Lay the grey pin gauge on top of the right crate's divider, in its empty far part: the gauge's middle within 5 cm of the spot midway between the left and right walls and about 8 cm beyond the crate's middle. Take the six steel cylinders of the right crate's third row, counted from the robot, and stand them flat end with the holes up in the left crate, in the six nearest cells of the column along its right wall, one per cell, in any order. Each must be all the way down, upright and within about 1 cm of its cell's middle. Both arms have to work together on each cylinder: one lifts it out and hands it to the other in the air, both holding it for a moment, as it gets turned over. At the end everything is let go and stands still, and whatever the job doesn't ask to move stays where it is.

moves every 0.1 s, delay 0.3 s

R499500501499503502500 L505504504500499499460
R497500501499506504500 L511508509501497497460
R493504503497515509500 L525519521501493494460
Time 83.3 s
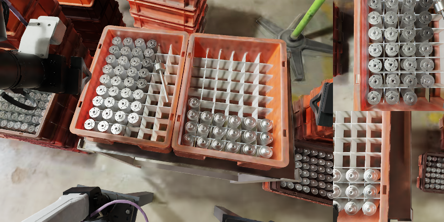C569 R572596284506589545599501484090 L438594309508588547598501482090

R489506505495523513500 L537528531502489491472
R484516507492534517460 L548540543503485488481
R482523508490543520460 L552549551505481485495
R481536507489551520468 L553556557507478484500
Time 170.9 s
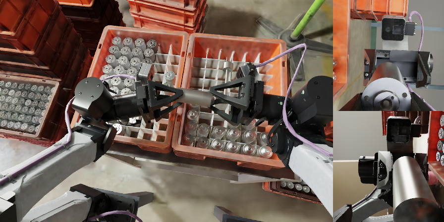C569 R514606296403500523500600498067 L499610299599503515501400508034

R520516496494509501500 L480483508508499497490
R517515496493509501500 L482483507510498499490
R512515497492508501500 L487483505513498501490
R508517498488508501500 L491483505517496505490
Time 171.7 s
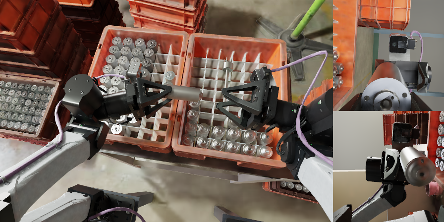C569 R520604294406500533500600498067 L493612302598506520504400507034

R516528507468524492500 L483485521533492531490
R517529508465524486500 L483488519532497536490
R518535505463523483500 L483491517531501540490
R518545502460521478500 L483492514530508543490
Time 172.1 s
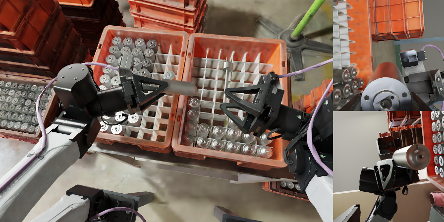C569 R522603294412507547500599485054 L490609306594518530522403488034

R516554497459518475500 L483494514529513545490
R517562495458515470500 L485498512526519547490
R519569493458513467500 L486498508523524548490
R522577491459509463500 L489498504520529547490
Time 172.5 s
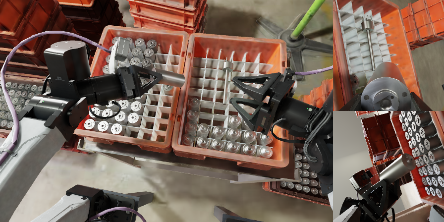C569 R526601298427532561509592462054 L484608313581544538557425466034

R523580488460506460500 L489496503518533545490
R525578487462502459500 L491503500515533539490
R525574486464499459500 L492510498512531535490
R525565485469497462500 L495521496508526527490
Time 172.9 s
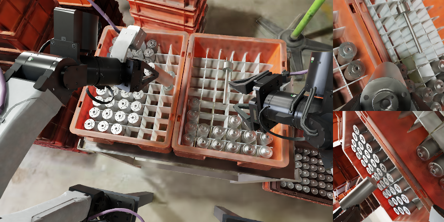C569 R529613299448568551527570434054 L481610316561572533573465441033

R524558484472495466500 L499528497506522521490
R522549484477495472500 L506526500506515513490
R520543485480495476500 L512526501505510507490
R516536485484496483500 L515521502505505502490
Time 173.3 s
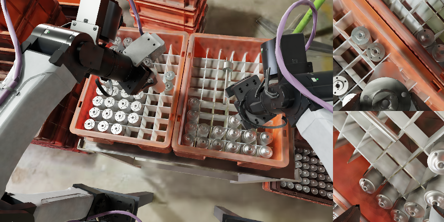C569 R532629299476593528546537419054 L480616315542588523559493420033

R512531486487497487500 L516514506505502499490
R510526487489498491500 L513504509506500498490
R508524487490498493500 L510498511506499497490
R507523486490498494500 L507495510505499497490
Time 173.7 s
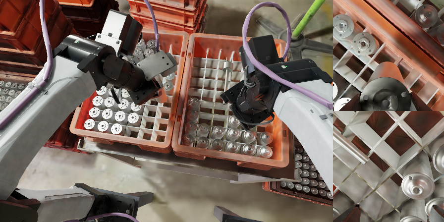C569 R535637299492598517554518418054 L482626312535592519550499413033

R506523486490499495500 L504495508503499497490
R505523486490499495500 L503496506502499498490
R505523486490499495500 L503496506502499498490
R505523486489499495500 L503495506502499498490
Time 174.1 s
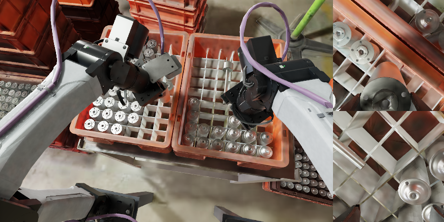C569 R536637299495598517554517418054 L484628313535591521549501413033

R505523486489499495500 L503495506502499498490
R505523486489499495500 L503494506503499498490
R505522486490499495500 L503494506503499498490
R505522486490499496500 L503494506503499497490
R505520486491499496500 L504494505503499497490
R505517486491499497500 L504494505503499497490
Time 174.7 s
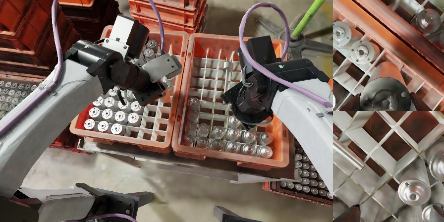C569 R536638299496599516555516418054 L484628313535591521549502413033

R505517486491499497500 L504494505502499497490
R504517486491499497500 L503494505502499497490
R504517486492499497500 L503494505502499497490
R504517487492499497500 L504494505502499497490
